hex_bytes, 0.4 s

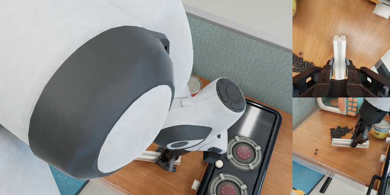R 36 802 329, -35 94 4, -13 0 -99, 21. Camera 851, 0 85 53, 100 0 0

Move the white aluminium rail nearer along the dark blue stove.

6D4A0587B8FE7F6A8FFFB
